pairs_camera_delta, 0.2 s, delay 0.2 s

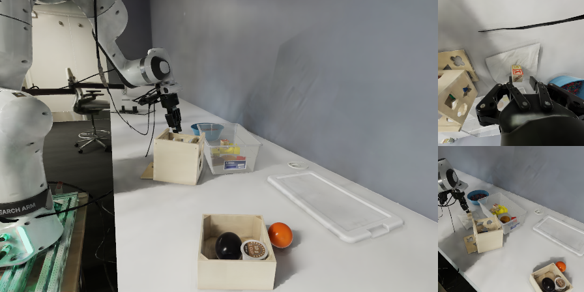R -184 -65 1047, 20 93 30, 10 -33 94, 50. Camera 366, 3 -95 -32

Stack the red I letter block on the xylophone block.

position x=+28 y=-49 z=-17 rotation rx=-2.2 ry=-19.1 rz=-5.1 grip=-1
